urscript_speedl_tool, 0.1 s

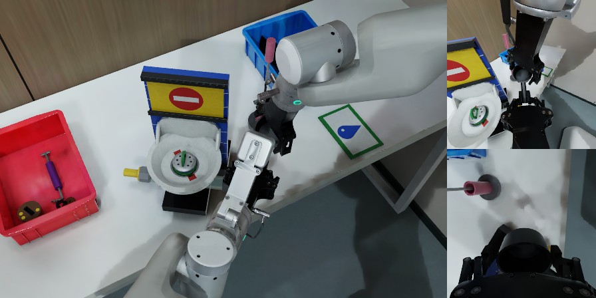R 87 650 487, -12 96 24, 42 27 -87, 69. L 65 676 427, 33 38 87, 93 3 -37, 14. Camera 830, 0 83 56, 100 0 0

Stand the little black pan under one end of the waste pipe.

speedl(in_tool([-0.002, 0.020, -0.145, -0.06, 0.02, -0.03]), a=5) # right
rq_move(3) # right
speedl(in_tool([0.007, -0.014, -0.001, 0.03, 0.02, -0.02]), a=5) # left
rq_move(255) # left
